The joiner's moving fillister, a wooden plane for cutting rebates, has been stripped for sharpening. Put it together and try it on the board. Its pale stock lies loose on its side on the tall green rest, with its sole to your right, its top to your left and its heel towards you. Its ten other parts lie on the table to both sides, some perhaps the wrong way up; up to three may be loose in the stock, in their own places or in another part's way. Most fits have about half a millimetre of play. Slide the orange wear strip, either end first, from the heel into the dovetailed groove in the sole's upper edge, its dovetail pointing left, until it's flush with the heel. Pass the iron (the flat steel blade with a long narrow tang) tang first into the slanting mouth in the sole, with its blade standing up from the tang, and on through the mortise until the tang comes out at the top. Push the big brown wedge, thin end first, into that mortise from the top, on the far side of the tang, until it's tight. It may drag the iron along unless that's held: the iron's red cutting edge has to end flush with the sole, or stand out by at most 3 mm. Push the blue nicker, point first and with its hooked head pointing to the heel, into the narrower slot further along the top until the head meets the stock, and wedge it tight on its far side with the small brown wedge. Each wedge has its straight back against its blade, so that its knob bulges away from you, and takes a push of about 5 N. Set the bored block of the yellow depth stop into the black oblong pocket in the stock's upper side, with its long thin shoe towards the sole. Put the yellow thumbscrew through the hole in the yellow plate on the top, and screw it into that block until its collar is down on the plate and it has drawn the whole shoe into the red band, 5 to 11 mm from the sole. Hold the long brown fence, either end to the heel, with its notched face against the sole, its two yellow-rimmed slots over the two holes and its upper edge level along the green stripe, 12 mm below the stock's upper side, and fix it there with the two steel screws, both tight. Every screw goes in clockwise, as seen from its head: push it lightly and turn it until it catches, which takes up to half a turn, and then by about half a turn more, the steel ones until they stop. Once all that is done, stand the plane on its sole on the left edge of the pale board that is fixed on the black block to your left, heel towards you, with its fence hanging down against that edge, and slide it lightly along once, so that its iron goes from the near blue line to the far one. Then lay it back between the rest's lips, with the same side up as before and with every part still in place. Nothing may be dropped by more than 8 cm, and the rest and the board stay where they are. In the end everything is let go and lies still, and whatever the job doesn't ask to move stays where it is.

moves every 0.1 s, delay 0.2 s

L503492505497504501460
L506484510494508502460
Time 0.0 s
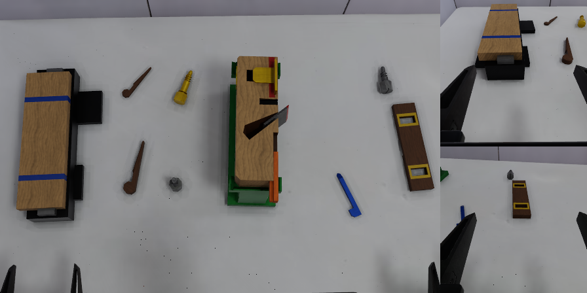C572 R593699263494502600600496506094 L430703262499510600600499501094

L516476520492514505460
L524475527490518507460
L529482528490516508460
L539486526492518509468
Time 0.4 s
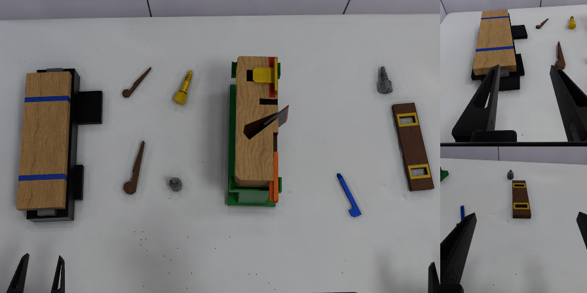C572 R593699263494502600600496506094 L431694268507516598600504492032

L530489524493511509485
L534492519494511508500
L541493516496513508500
L546494514497514508500
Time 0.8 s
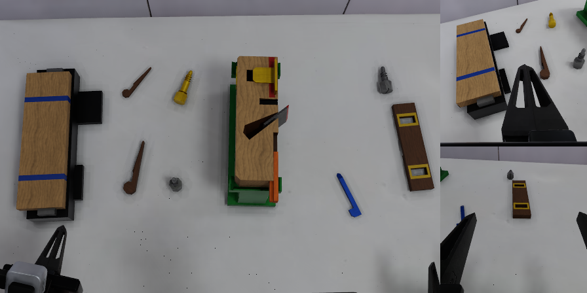C572 R593699263494502600600496506094 L441689276520524595597511476000

L543495511498511508500
L543496508499511507500
L544497506499511507500
L528500504500506505500
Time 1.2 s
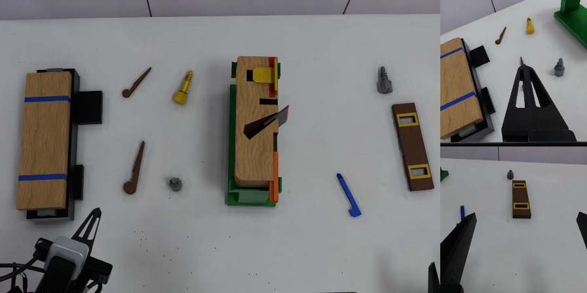C572 R593699263494502600600496506094 L458685282533529590590520461000

L528501502500506505500
L534500500501507506500
L541498499501508506500
L529501499500506504500
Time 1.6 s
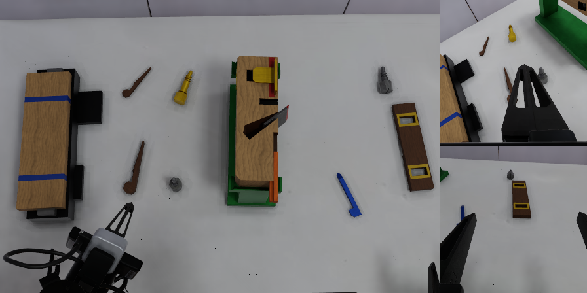C572 R593699263494502600600496506094 L467685283537531588586525455000

L528502497501506504500
L533502495502506505500
L541501494502508505500
L528504496501506504500
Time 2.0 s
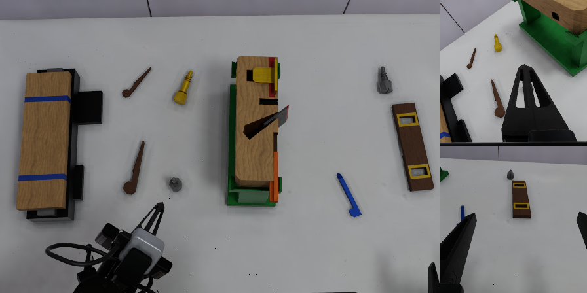C572 R593699263494502600600496506094 L478684283542531585580530449000

L527505495501505504500
L532504492502505504500
L540504490503507504500
L527506493501505504500
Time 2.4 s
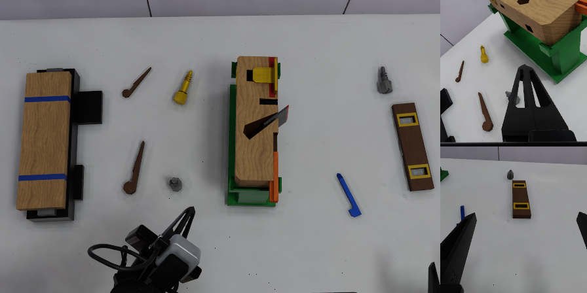C572 R593699263494502600600496506094 L490685281547532583575535444000

L526508494501504504500
L531508493503505504500
L538509491503507504500
L525510494501504503500
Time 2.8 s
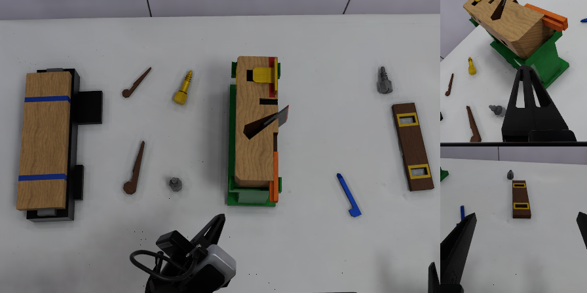C572 R593699263494502600600496506094 L503686278551531580569541440000

L522510499501503502500
L522509502502503502500
L522509504502503502500
L519511504501502502500
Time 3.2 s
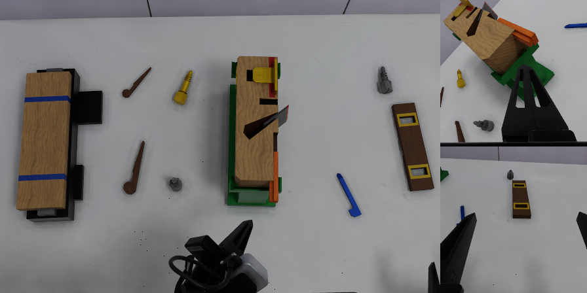C572 R593699263494502600600496506094 L511689277554531578565544438000

L514507503501501502500
L510505506
L507503507501501500500
L505503508
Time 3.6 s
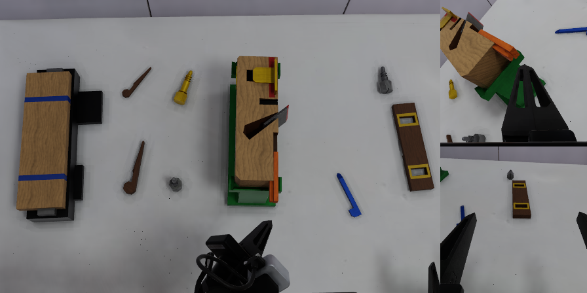C572 R593699263494502600600496506094 L518692278556532577561546436000

L504503508
L504503508501500501500
L504503507
L503501506
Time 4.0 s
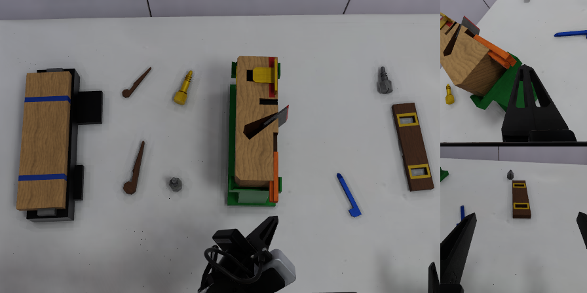C572 R593699263494502600600496506094 L520693280557531576560547435000

L502500504
L501499503
L500498502
L500497502
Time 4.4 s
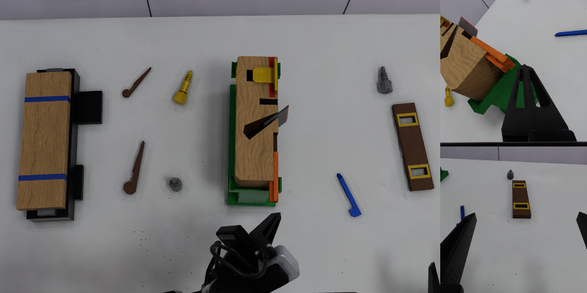C572 R593699263494502600600496506094 L521695281557531576560547436000

L500497502
L499497502
L499498501
hold
hold
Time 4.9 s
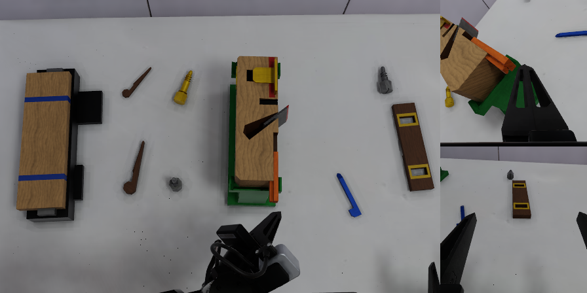C572 R593699263494502600600496506094 L521694281557531576560547436000

L500499504501500499500
L499498507
L498499509
L499500510501499501500
L499501512
L500501512
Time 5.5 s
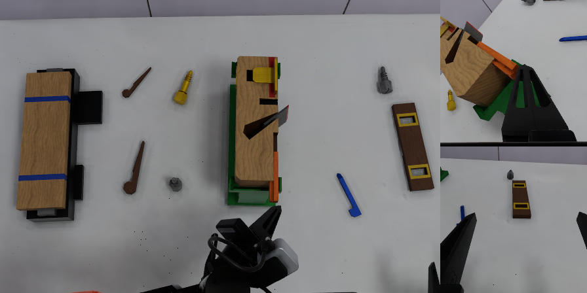C572 R593699263494502600600496506094 L521693284557529576561547436000

L500501509
L500501508
L501501508
L500501509
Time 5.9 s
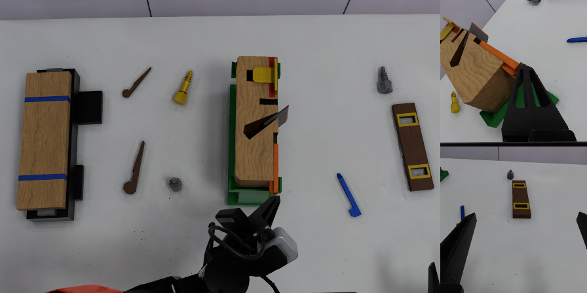C572 R593699263494502600600496506094 L521693288557529577561548437000

L500501508
L500502508
L500502508
L499502508
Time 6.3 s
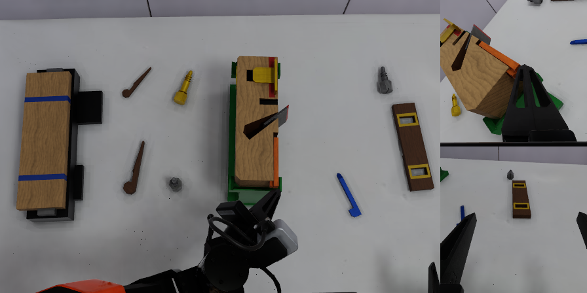C572 R593699263494502600600496506094 L522693290558529576560548436000

L499502505
L499501503
L500501502
L500501502
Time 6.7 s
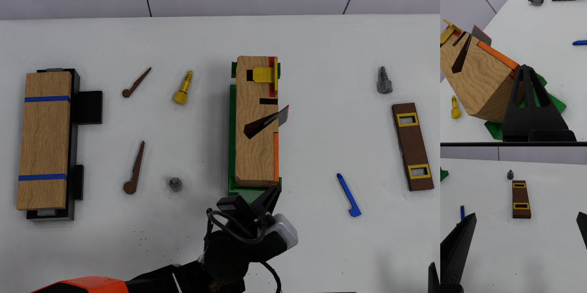C572 R593699263494502600600496506094 L521693292558529576560548436000

L499501502
L499501502
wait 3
L496498491499500500540
L492496481499499500540
L480491478499499501531
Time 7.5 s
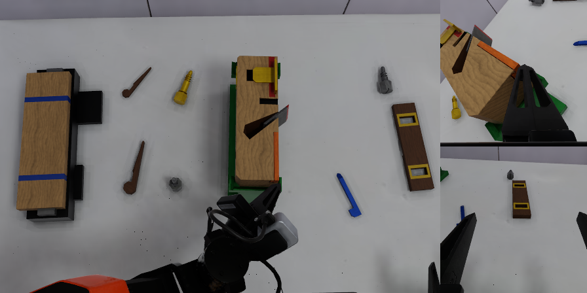C572 R593699263494502600600496506094 L522694291557530576560548436010

L471486478498500502512
L476486483
L475488496499500501500
L469495507498499503500
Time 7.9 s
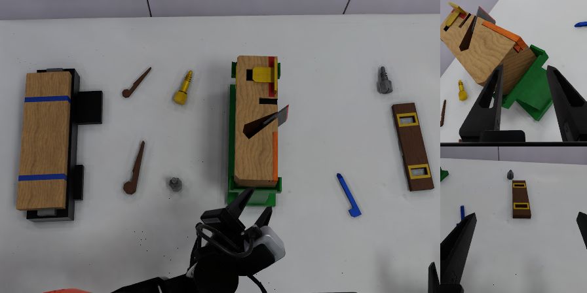C572 R593699263494502600600496506094 L513691286553534578560549437042

L465500512497498505500
L464501516497498504500
L464502517497498504500
L464504518496497505500
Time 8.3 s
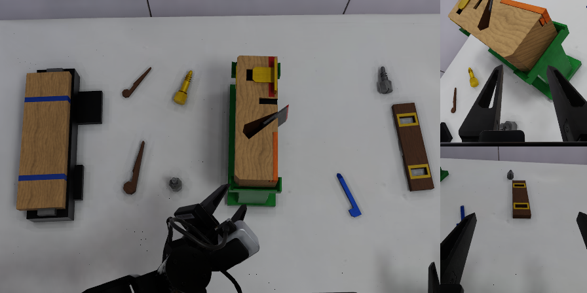C572 R593699263494502600600496506094 L503692288551539576557551436042

L464506516495497504500
L463507516495497503500
L464506515496497503500
L463508513495496503500
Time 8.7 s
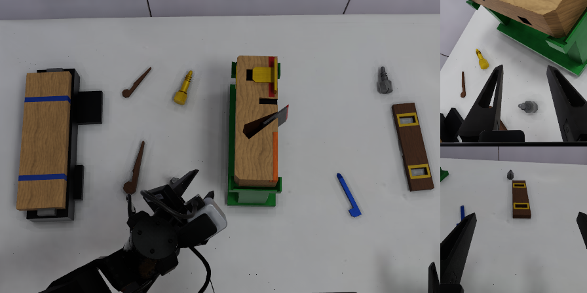C572 R593699263494502600600496506094 L489695295546549574555550433042

L462510511494496502500
L463510510494497502500
L462511507493497500500
L461512505492496499500
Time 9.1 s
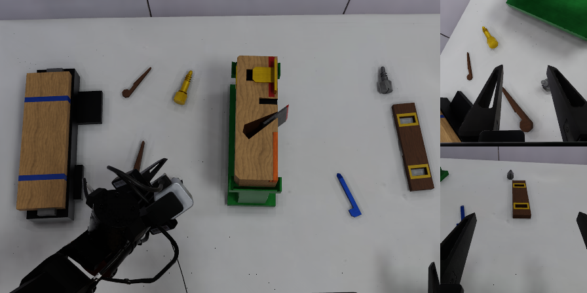C572 R593699263494502600600496506094 L476699300543556571554547430042

L461512504492496499500
L462514501491496497500
L462516499490496495500
L463517498490496495500
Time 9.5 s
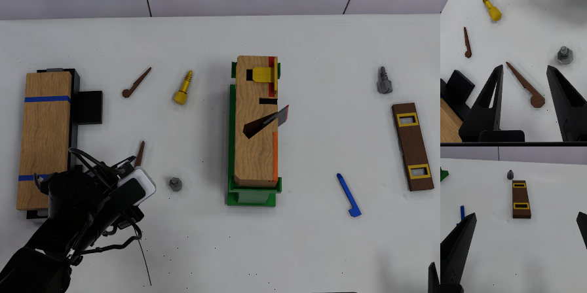C572 R593699263494502600600496506094 L465703301543562566556539427042

L467521495488496493500
L474523493487496491500
L481520494489497493500
L490519494490499495500
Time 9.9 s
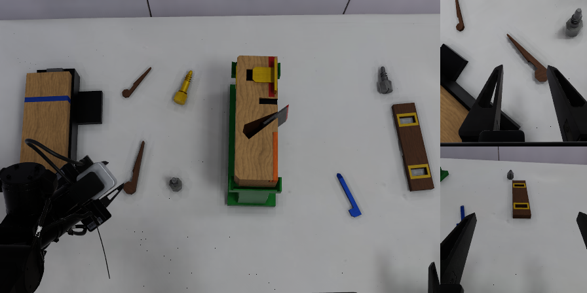C572 R593699263494502600600496506094 L452709299549566558561521424042

L497519493491500496500
L501518493492501496500
L502515493493502496500
L502510495495501498500
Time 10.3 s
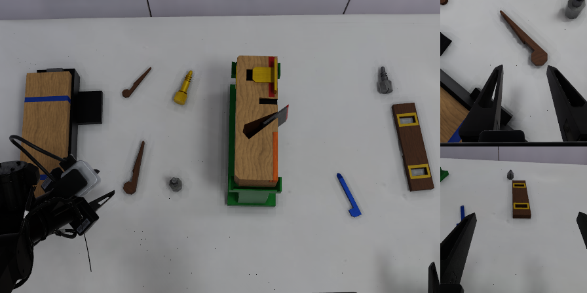C572 R593699263494502600600496506094 L449715297552568551563510423042

L502508495496501499500
L504508495496502498500
L505509494496502498500
L505509494496502499500
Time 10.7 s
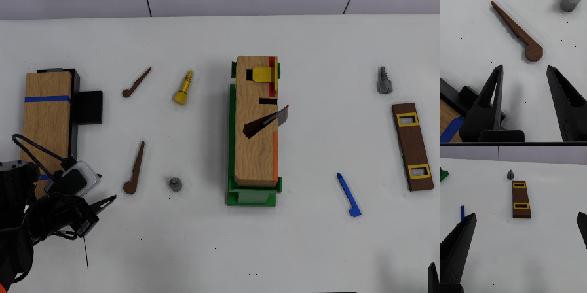C572 R593699263494502600600496506094 L449718297554569548562506422042

L506509494496502499500
L505506496497502499500
L504503496
L504501497
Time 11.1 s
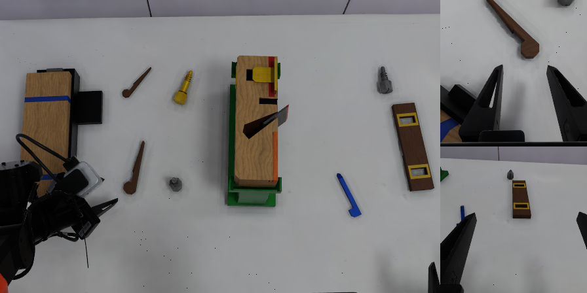C572 R593699263494502600600496506094 L450721296555571544561501421042

L504501497
L503500498
L503500498
L502500498
L502500498
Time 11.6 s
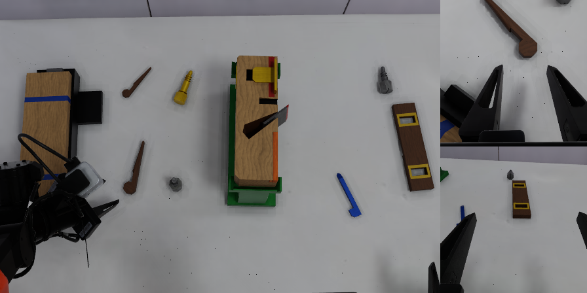C572 R593699263494502600600496506094 L450721295556571543561501421042

hold
hold
hold
hold
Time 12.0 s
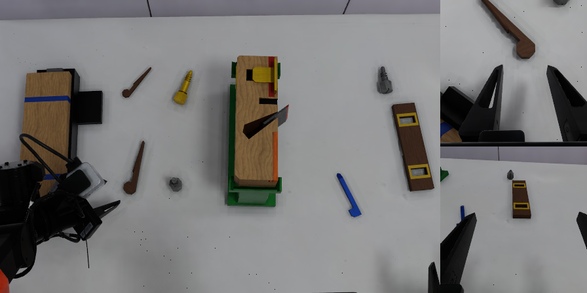C572 R593699263494502600600496506094 L450721295556571543560500420042

L506509504
L513517508
L515521508
L515521505497501500500
L511517505
L509513505
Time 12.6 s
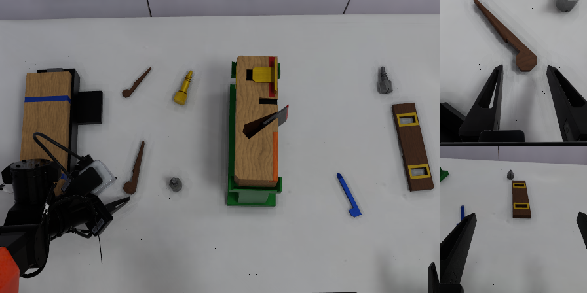C572 R593699263494502600600496506094 L455727298556570543561500421042

L505508503
L502504500
L500502500500500500460
L500501501501500500460
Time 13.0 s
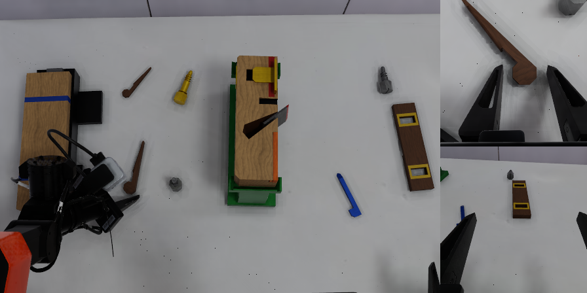C572 R593699263494502600600496506094 L458730299557571542560499420042

L500501501500500500473
L500501501500499500479
L500500501500499500479
L500501500500500500479
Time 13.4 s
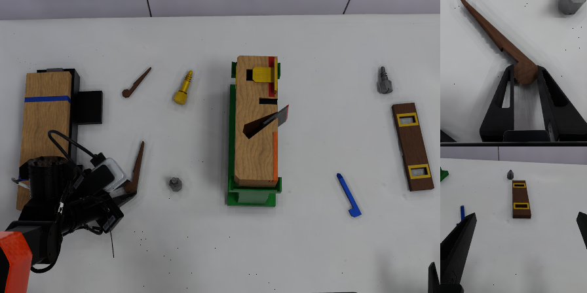C572 R593699263494502600600496506094 L458730299557571542560499420021

L499491501
L498482501
L499475501
L499470504504500500490
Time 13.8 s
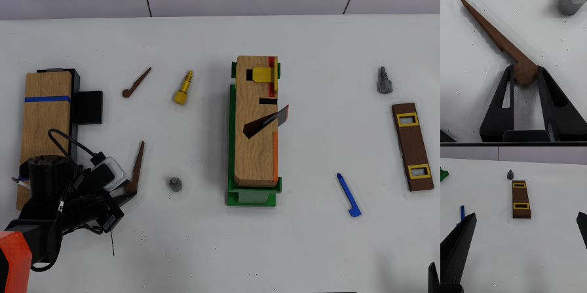C572 R593699263494502600600496506094 L458729299557572540560497420021

L499478504504500500490
L499488503503499500490
L499495502
L499497502
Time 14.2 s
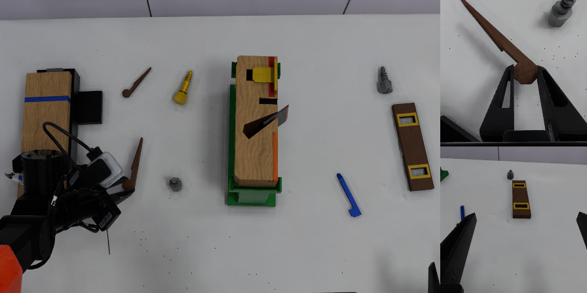C572 R593699263494502600600496506094 L458722299557571541560498420021

L499498502
L500498502
L500498501
L500498501
L500499501
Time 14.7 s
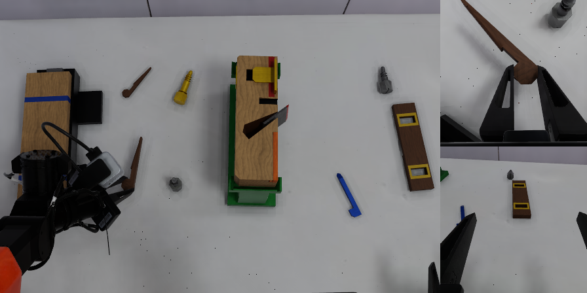C572 R593699263494502600600496506094 L458722299557571541560498420021

hold
hold
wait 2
R493492502499496498460 L506495501499506500490
R487484504497491495460 L513490503498512500490
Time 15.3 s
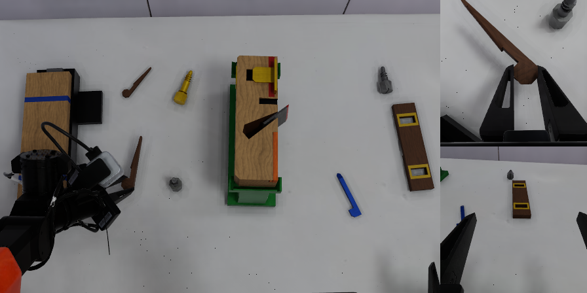C572 R593699263494502600600496506094 L458722299557571542560499420021

R482474508496488493460 L518484503497516500490
R477470511495484493460 L521483501495518500490
R477469515496484493460 L523481499495519498490
R475471517496483494477 L523481497495519498490
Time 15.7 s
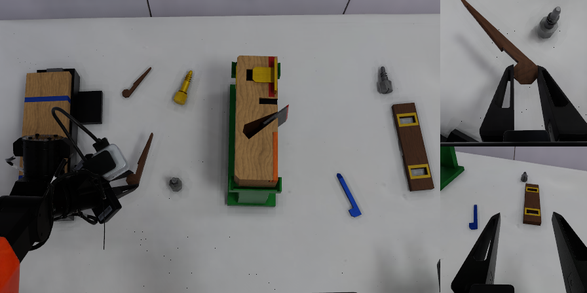C572 R586691265480508598597488521031 L463715300563572528544497410021

R476474519496483494494 L522483495495519497490
R478475520496484494500 L522484493495519496490
R483484513498488496500 L514492496496511498490
R484485516498489497500 L514493495496511497490
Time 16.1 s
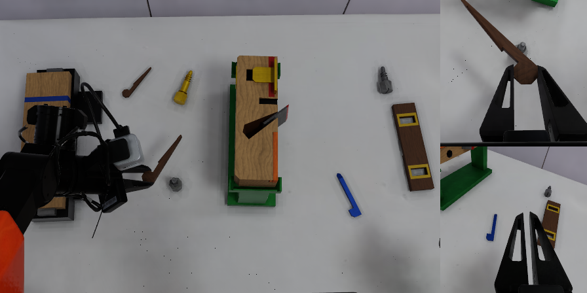C572 R576681272459516590588481544006 L471707298571570507519491402021

R480483520498486496500 L517489490496515496490
R487487518498491497500 L514492494497511497490
R486489519499490498500 L514495494497510496490
R480487522500485497500 L515493491497513495490
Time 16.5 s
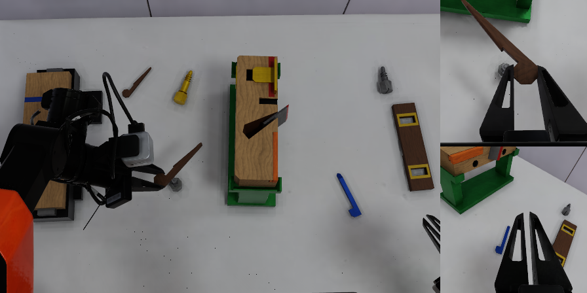C572 R570676278446521582579478558006 L476703296574567495504488401021

R486490520499490498500 L512495493497510496490
R486493522499490498500 L510498496497507497490
R480492524500485498500 L509499495497507497490
R484495522499489498500 L508499496498506498490
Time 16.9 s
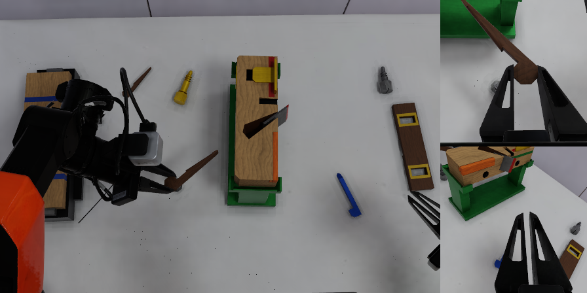C572 R563672284434523571567475570006 L481700293576563483490486401021

R484497522499489499500 L504501498498503499490
R479496525500485499500 L502501499
R484500523499489499500
R484503523499489500500
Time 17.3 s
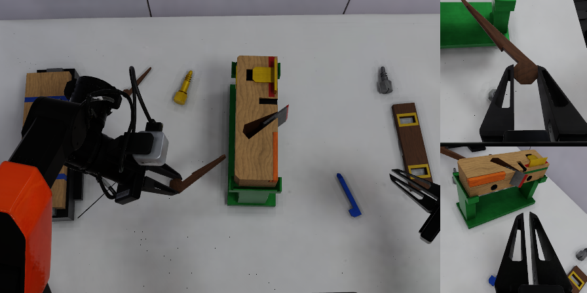C572 R556670293422525558552475581006 L482700292576561479485485402021

R479502524501485500500
R483504523500488500500
R484508523500488501500
R481509524501486502500
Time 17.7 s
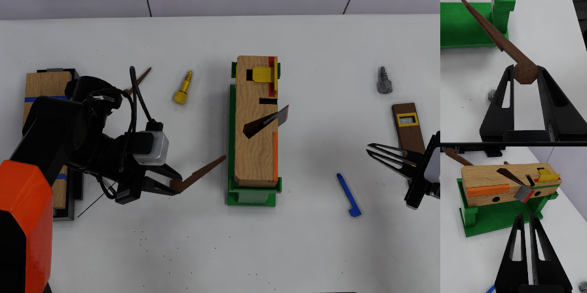C572 R550672301415526546540475588006 L482700292576561479485484402021

R483511523500489501500
R483514522500488502500
R481515522502486503500
R484516521501489502500
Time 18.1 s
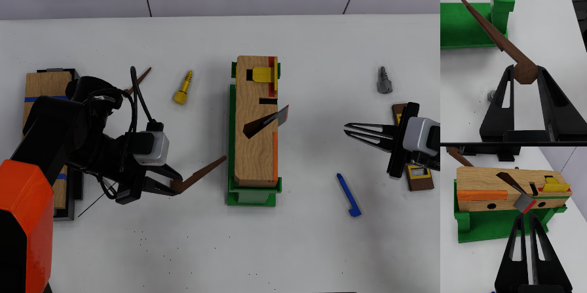C572 R543675309407523529523474594006 L483700292576561478485484402021

R484520519500489503500
R483521519501487504500
R484522519500488503500
R487523516499490503500
